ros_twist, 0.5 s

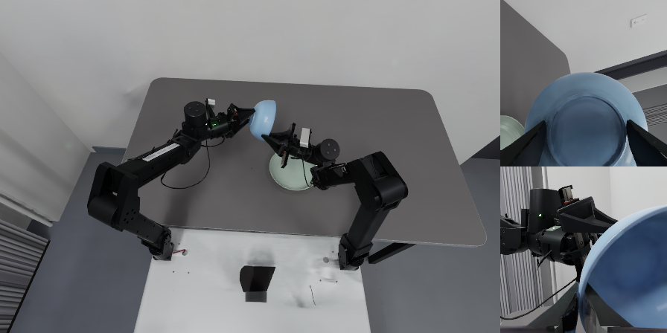R 310 -13 258, 21 95 25, 98 -20 -6, 4. L 374 42 273, 56 -82 -12, -22 -28 93, 63. Camera -197 12 911, 52 2 -86, 6 -100 1

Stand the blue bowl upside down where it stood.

right_twist: {linear: {x: -0.001, y: 0.003, z: -0.001}, angular: {x: -0.01, y: 0.00, z: 0.02}}
right_gripper: {position: 0.030}
left_twist: {linear: {x: 0.000, y: 0.000, z: -0.001}, angular: {x: 0.00, y: 0.00, z: 0.00}}
left_gripper: {position: 0.022}
